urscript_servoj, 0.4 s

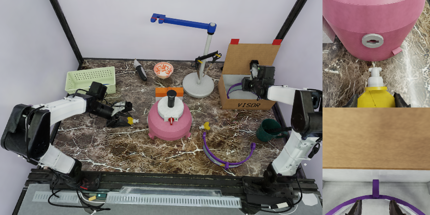R joints 4 108 64 6 0 -1, 508 -393 92, 78 1 -62, 1 -100 0, 34. L joints -15 86 46 -30 47 63, 248 199 95, 3 -78 -63, -100 -4 1, 42. Camera -198 36 863, 56 2 -83, 4 -100 0
servoj([0.0702, 1.8787, 1.1084, 0.1066, -0.0035, -0.0135]) # right
rq_move(160) # right
servoj([-0.2628, 1.4993, 0.7995, -0.5200, 0.8289, 1.1017]) # left
rq_move(139) # left

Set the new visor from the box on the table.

servoj([0.0681, 1.9602, 1.1587, 0.1498, -0.0052, -0.0149]) # right
rq_move(161) # right
rq_move(167) # left
